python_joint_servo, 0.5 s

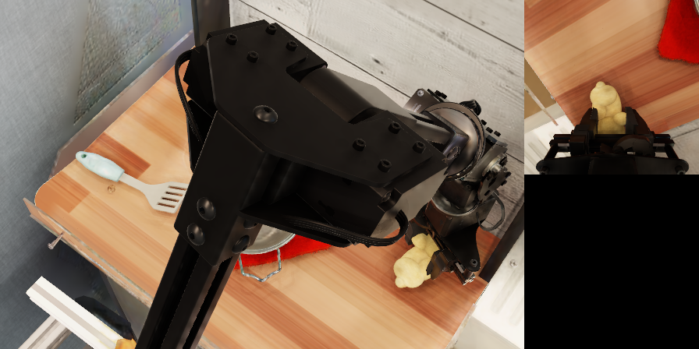R joints -11 27 23 1 39 16, 308 -63 25, -1 -1 -100, 48 88 -1, 30. Camera -7 -111 618, 42 31 -86, 59 -80 0
arm.servo_j([-0.189, 0.473, 0.405, 0.025, 0.679, 0.285])
arm.gripper.move(0.030)

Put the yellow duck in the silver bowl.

arm.servo_j([0.000, 0.293, 0.542, 0.026, 0.704, 0.356])
arm.gripper.move(0.023)
